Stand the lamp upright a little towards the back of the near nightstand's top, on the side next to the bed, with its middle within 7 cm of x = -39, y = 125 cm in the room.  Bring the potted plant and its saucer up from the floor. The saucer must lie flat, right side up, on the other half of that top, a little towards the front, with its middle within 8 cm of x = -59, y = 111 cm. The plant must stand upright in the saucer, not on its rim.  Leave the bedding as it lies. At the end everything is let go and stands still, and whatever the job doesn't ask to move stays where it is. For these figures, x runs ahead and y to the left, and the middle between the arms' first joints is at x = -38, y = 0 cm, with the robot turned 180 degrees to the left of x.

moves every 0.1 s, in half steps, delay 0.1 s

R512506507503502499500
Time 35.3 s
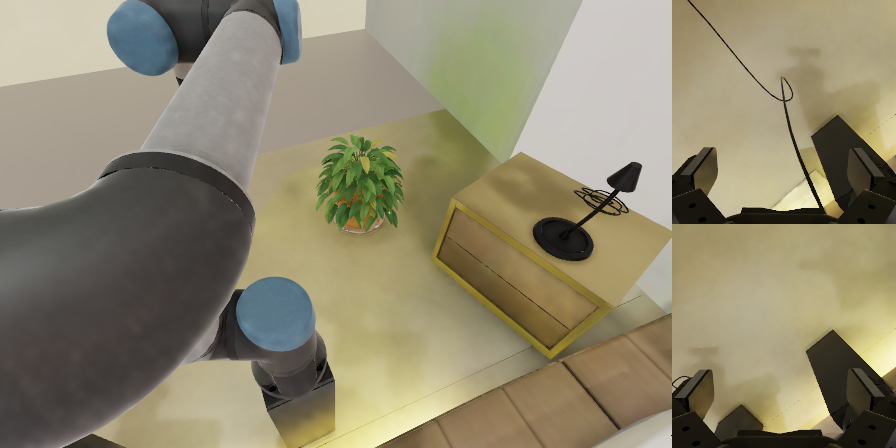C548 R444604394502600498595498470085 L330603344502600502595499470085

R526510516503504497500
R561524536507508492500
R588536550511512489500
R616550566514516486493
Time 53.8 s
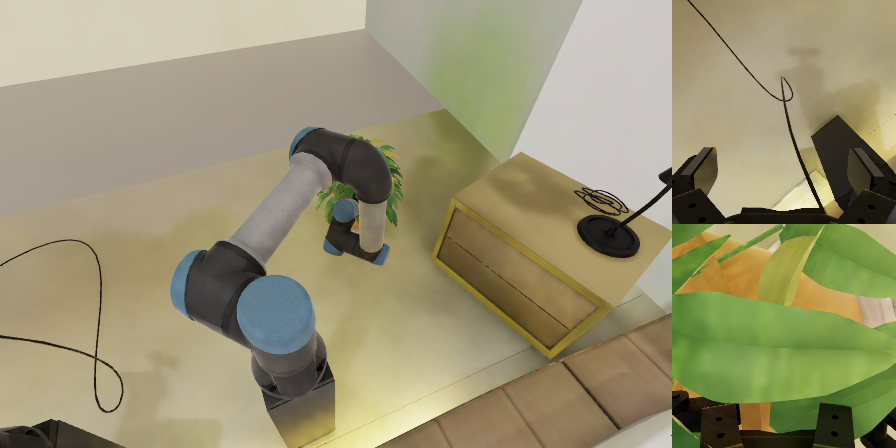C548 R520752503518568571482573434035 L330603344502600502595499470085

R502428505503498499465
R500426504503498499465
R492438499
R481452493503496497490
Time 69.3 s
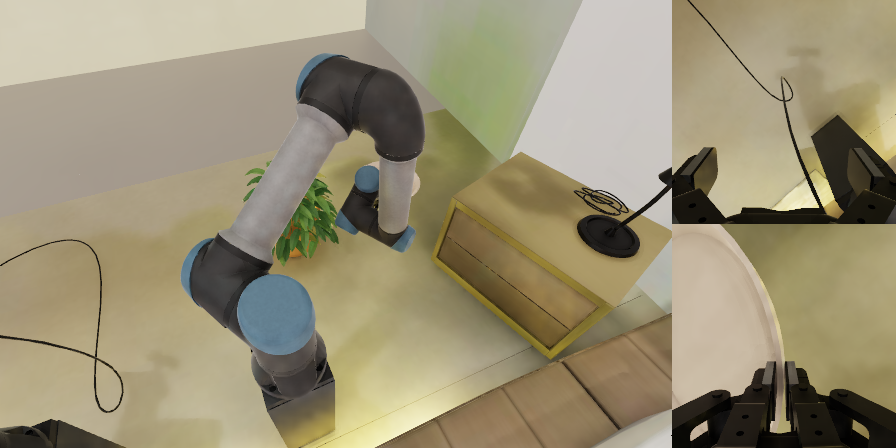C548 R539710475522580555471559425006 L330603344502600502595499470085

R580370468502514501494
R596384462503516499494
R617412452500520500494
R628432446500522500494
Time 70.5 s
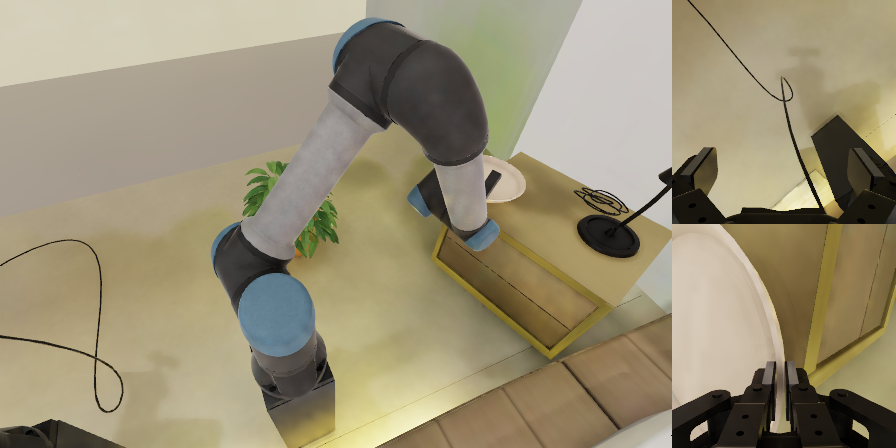C548 R606681447542580542444560442006 L330603344502600502595499470085

R615512452500520500494
R592518460500516500494
R553532477500508500494
R530540488
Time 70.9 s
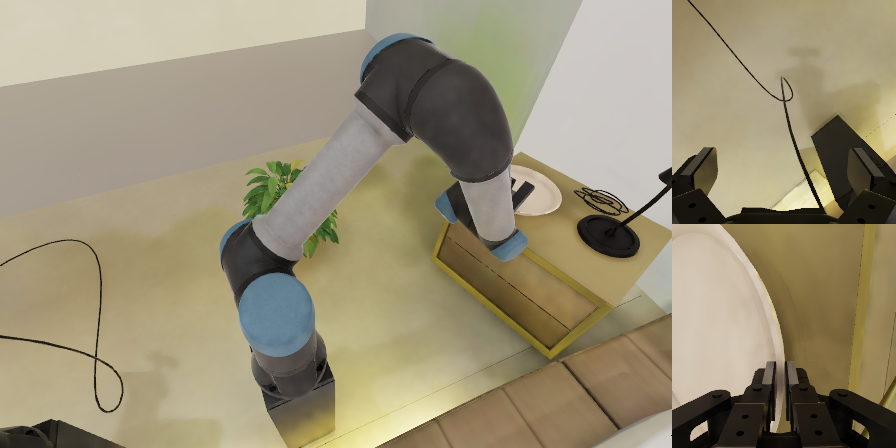C548 R625684438547580537438559449006 L330603344502600502595499470085

R510542497
R507534498
R504526500
R504524500
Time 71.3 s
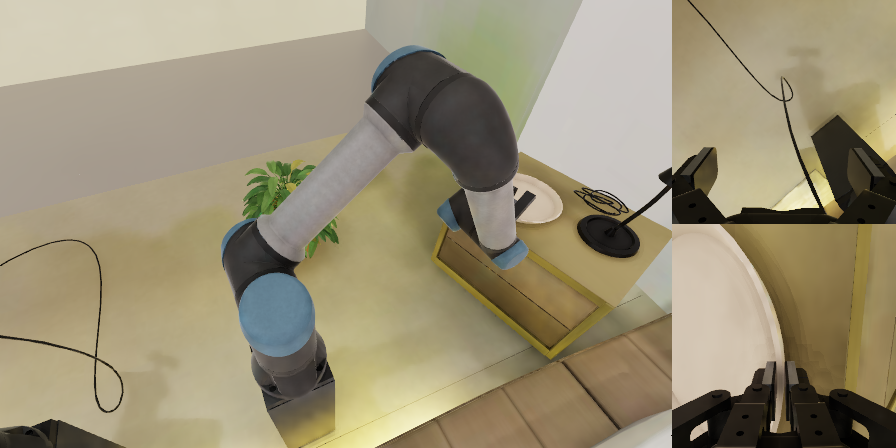C548 R627690437546581537437559449006 L330603344502600502595499470085

R504514500
R504506500
hold
hold
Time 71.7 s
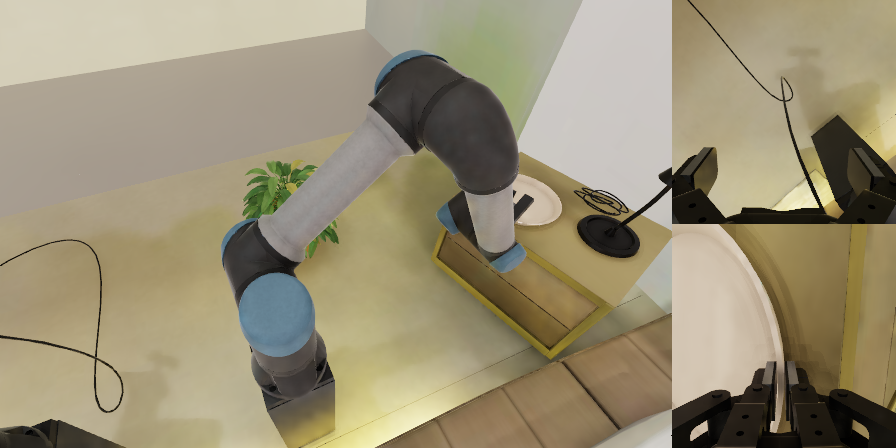C548 R627693437547581537437559449006 L330603344502600502595499470085

hold
R502498501500502500514
R503494503500502500507
R495480496500500500515
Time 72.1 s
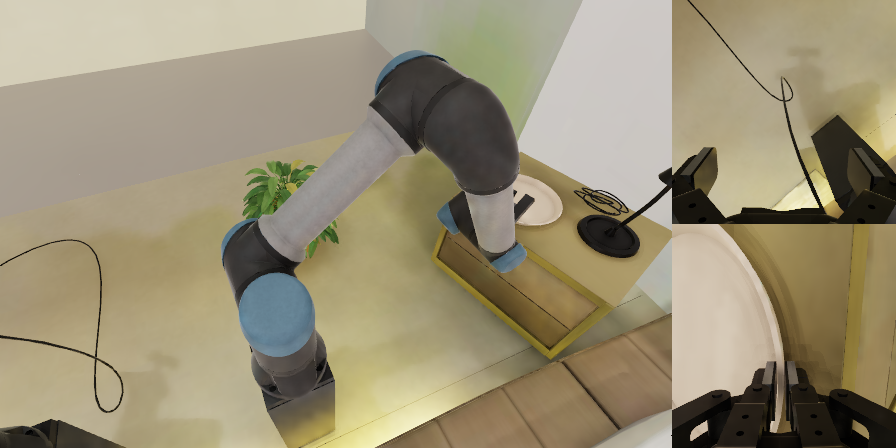C548 R628693437547580536437559450011 L330603344502600502595499470085

R488468493501500498506
R473448481501500498508
R466440476
R446438479500496500500
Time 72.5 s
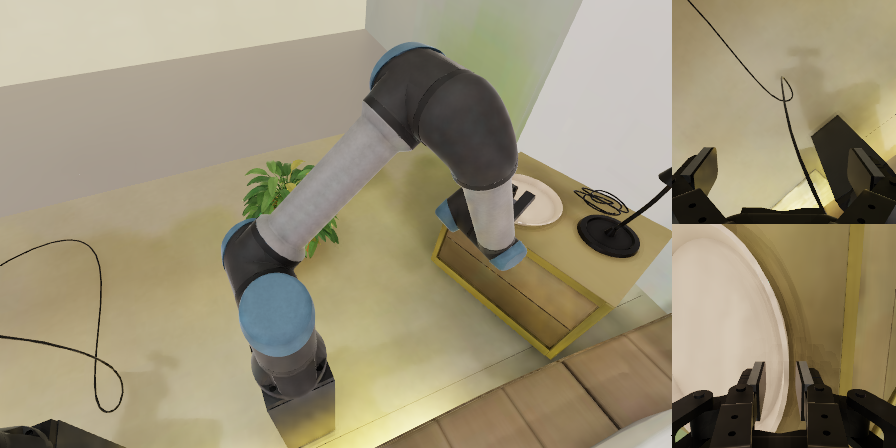C548 R625687435548580536437560450021 L330603344502600502595499470085

R436448489502494501500
R400474511502486501510
R374496533504480500510
R350514552505474498518
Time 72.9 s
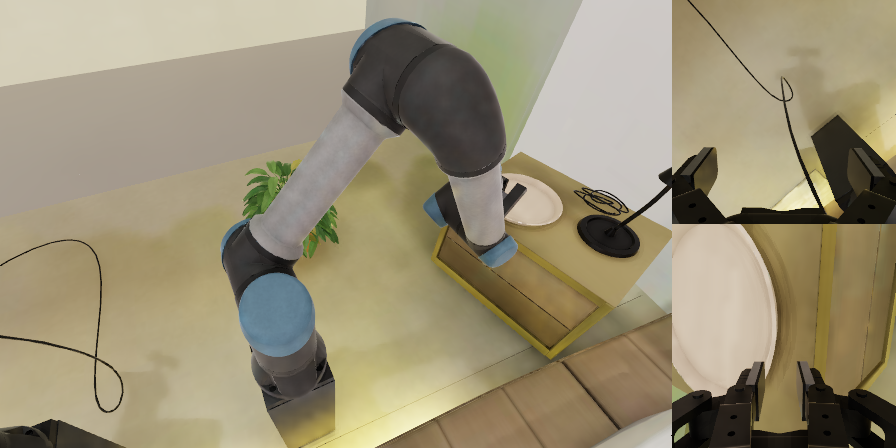C548 R612679434545580540440560447027 L330603344502600502595499470085

R346518557505474498509
R341522557505474498517
R341522557505474498509
R340526555505472498516
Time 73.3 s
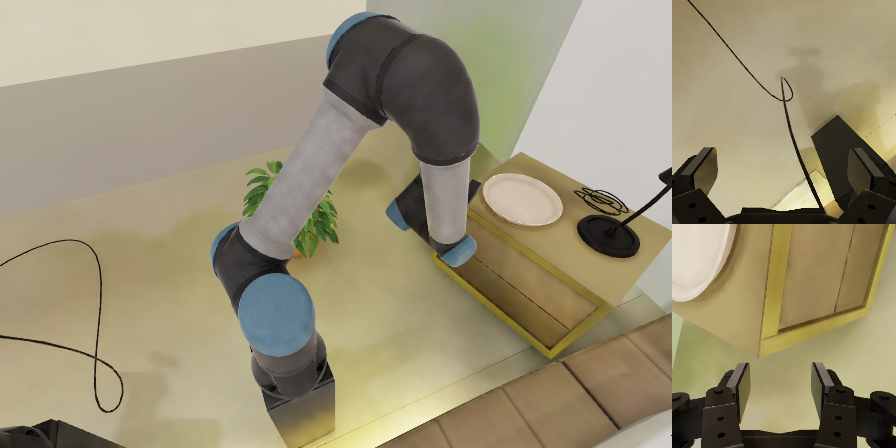C548 R584683444540577549450563441044 L330603344502600502595499470085

R339530552503472499508
R338536543503472499513
R336538536504472500507
R336544526504470500511
